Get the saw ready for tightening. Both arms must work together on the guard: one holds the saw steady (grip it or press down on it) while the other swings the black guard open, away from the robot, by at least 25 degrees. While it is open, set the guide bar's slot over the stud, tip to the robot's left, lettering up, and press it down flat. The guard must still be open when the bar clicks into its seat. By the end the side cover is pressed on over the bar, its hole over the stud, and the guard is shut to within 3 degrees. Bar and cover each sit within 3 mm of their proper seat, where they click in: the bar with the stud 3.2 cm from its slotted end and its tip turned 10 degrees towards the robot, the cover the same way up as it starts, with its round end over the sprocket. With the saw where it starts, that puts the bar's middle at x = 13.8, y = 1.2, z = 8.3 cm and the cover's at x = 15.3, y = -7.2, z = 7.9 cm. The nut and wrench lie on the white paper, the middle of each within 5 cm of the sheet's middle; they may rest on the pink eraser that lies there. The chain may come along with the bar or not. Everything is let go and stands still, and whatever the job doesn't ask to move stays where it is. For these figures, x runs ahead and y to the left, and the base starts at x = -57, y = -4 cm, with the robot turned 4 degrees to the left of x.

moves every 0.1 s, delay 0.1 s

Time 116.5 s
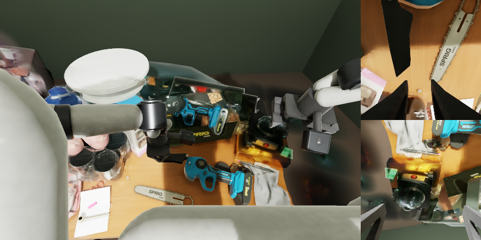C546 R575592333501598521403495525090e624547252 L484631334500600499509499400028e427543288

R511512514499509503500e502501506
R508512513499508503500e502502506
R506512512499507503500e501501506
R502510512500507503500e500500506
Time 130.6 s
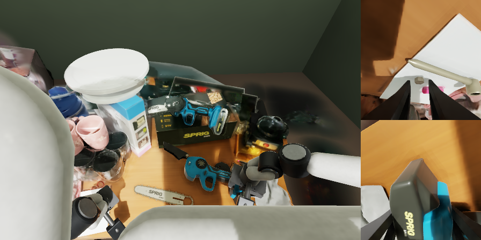C546 R553653315500600501408500539057e616554270 L432661306468590529432499427022e419537272

hold
L500490500
L500481500
L510471504499496497500
L516469502497493495500
L539468506494486490500
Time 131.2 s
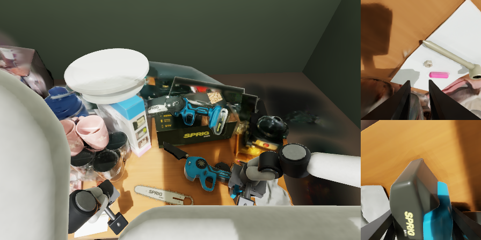C546 R553653315500600501408500538057e616554270 L435654308470591528434502425022e418532270

L554469509491480486500
L565474515492481484500
L566483511491482484500
L567495506491484485500
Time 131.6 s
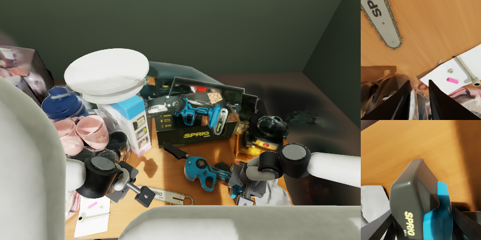C546 R553653315500600501408500538057e616554270 L456643313484598512458504409022e419530272

L569503503491486487500
L552513499492491491500
L537519498495495493500
L514520497497497497500
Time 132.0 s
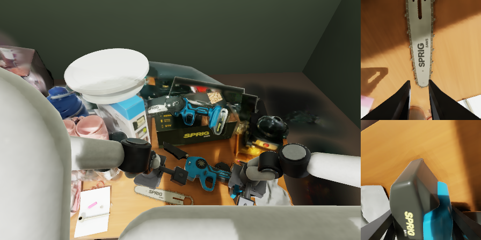C546 R553653315500600501408500538057e616554270 L480644318499600502475502403022e422541280

L503519495
L500510498
L502503499
L502500499
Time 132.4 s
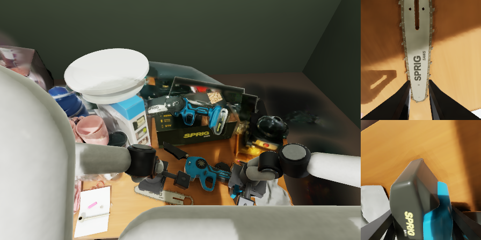C546 R553653315500600501408500538057e616554270 L481650316500600499478499402022e424546282

hold
hold
hold
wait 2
L501508501500500500540
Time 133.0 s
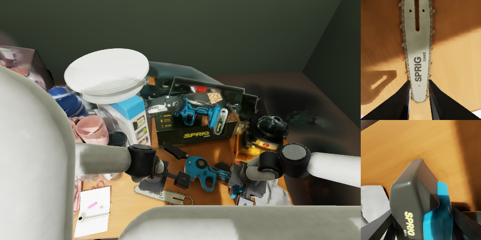C546 R553653315500600501408500538057e616554270 L481650316500600499477499403022e424547282

L500516501500500500540
L500524498499500500530
L501525500500500500510
L502521501
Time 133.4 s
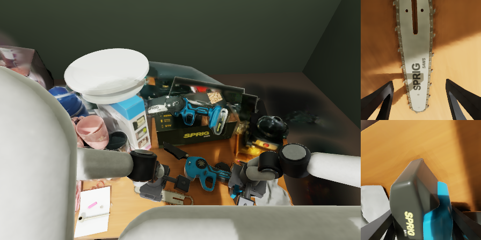C546 R553653315500600501408500538057e616554270 L481656316500600499477499403064e425551282

L502516499
L501512500
L500510501
L500506501
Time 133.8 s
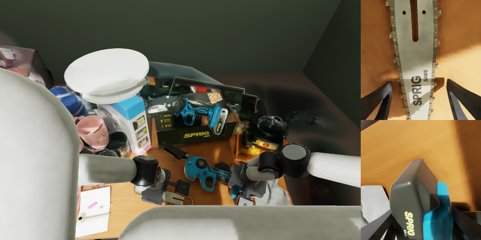C546 R553653315500600501408500538057e616554270 L481663316500600499477499403065e427555283

L500503500
L500502500
L500502501
L501502500
L501502500
L500502500
L500502500
L500502500
L500502500
L500502500
L500502500
L500502501
L500502500500500500491
L500502500500500500491
L500502499499500500482
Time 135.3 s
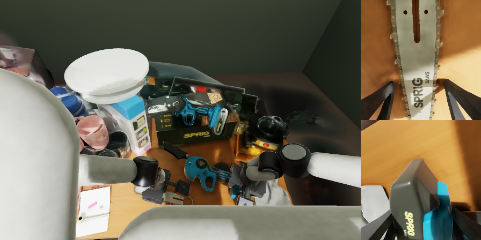C546 R553653315500600501408500538057e616554270 L481663316500600500477500403058e427556283

L500502498499500500482
L499502498499500500482
L500501499499500500482
L500501498499500500491
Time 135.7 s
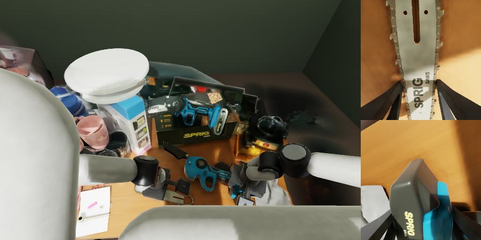C546 R553653315500600501408500538057e616554270 L481663317501600500477500403042e427556283

L499501499499500500491
L500501499500500500491
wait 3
L500491499
L499481499
L503462503500496501490
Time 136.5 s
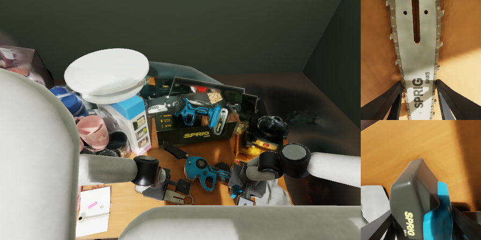C546 R553653315500600501408500538057e616554270 L482662316501600500476500403042e427555283

L501448510502492503490
L508440515503488504490
L512437519504484505490
L525453522504482506490
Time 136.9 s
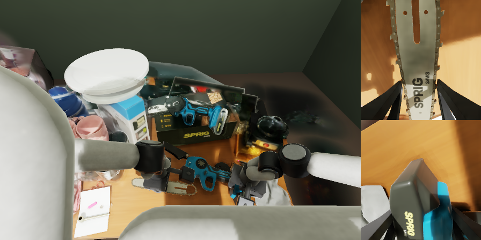C546 R553653315500600501408500538057e616554270 L483644318495600500491500400042e427549285

L542469522504483505490
L537491518502490501490
L520507516500496500490
L501511513
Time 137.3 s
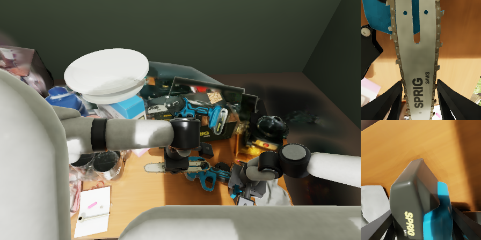C546 R553653315500600501408500538057e616554270 L495634327490599504510505401042e437553294

L499507512
L502501507
L502497505
L501496503
